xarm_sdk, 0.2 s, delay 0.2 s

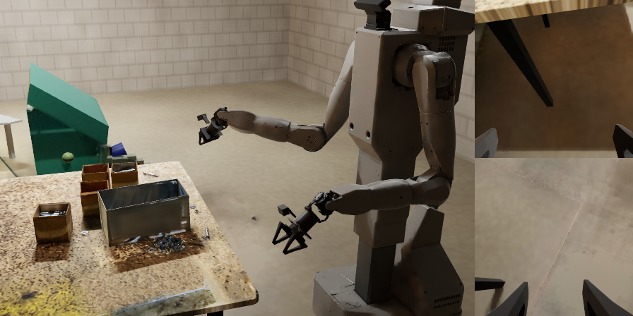R 593 -661 74, 28 -61 -74, -91 -43 0, 41. L 594 289 2, 79 7 -61, -3 -99 -16, 89. Base. Camera 1240 1697 880, -31 -89 -34, -94 33 0
right.set_servo_cartesian([592.5, -660.9, 74.1, 179.6, -42.3, -64.6])
right.set_gripper_position(391)
left.set_servo_cartesian([594.4, 289.5, 1.8, -165.3, -51.1, -13.4])
left.set_gripper_position(841)
base.move(0.0, 0.0, 0.0)

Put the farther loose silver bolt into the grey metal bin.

right.set_servo_cartesian([588.9, -663.8, 72.6, 179.6, -42.0, -65.0])
right.set_gripper_position(396)
left.set_gripper_position(839)
base.move(5.0, 0.4, 0.6)
